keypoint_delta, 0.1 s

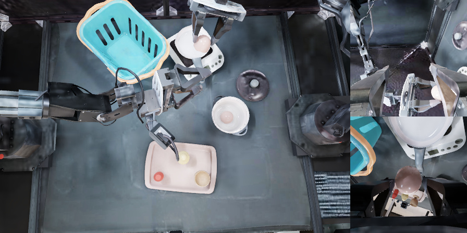R 88 577 337, -28 85 -44, 95 32 1, 45. L 65 473 176, 95 14 27, -12 99 -12, 64. Camera 739, 1 98 20, 100 -1 0

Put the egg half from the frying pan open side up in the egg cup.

R530493482472434459445441435 L500500500499505499501496500
